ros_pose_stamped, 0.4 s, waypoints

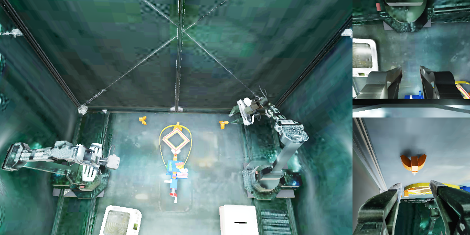R 344 -328 86, -9 60 -79, -99 -16 -1, 36. L 3 336 277, 1 -9 -100, 100 -8 2, 26. Camera -226 20 1231, 44 -2 -90, 1 -100 2
right_pose: {position: {x: 0.3436, y: -0.3280, z: 0.0858}, orientation: {x: -0.721, y: 0.613, z: 0.244, w: 0.211}}
right_gripper: {position: 0.0365}
left_pose: {position: {x: 0.0026, y: 0.3357, z: 0.2771}, orientation: {x: 0.734, y: 0.678, z: -0.024, w: 0.036}}
left_gripper: {position: 0.0264}

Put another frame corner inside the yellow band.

right_pose: {position: {x: 0.3404, y: -0.3151, z: 0.0557}, orientation: {x: -0.720, y: 0.614, z: 0.244, w: 0.211}}
right_gripper: {position: 0.0377}
left_pose: {position: {x: 0.0027, y: 0.3358, z: 0.2772}, orientation: {x: 0.734, y: 0.678, z: -0.025, w: 0.037}}
left_gripper: {position: 0.0261}
